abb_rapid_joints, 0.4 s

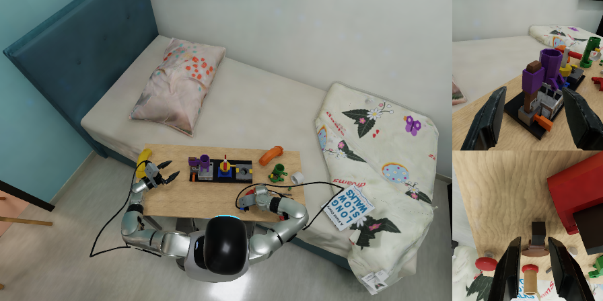R joints -86 -69 101 -27 -4 57 72, 239 -199 119, 4 -26 -96, 98 20 -1, 29. L joints -16 61 -27 26 -77 -25 -58, 328 221 263, 67 -74 0, -74 -67 0, 59. Camera -105 -14 1226, 48 1 -87, 6 -100 2
T_ROB_R: MoveAbsJ [-86.2,-68.5,101.4,-27.1,-4.1,56.8,72.5], vmax, fine, tool0;
T_ROB_R: g_MoveTo 28.6;
T_ROB_L: MoveAbsJ [-16.4,61.3,-26.6,25.9,-76.8,-25.1,-57.9], vmax, fine, tool0;
T_ROB_L: g_MoveTo 59.1;

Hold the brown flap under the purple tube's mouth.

T_ROB_R: MoveAbsJ [-82.8,-67.7,101.9,-23.7,-4.5,54.9,68.4], vmax, fine, tool0;
T_ROB_R: g_MoveTo 0.0;
T_ROB_L: g_MoveTo 59.6;
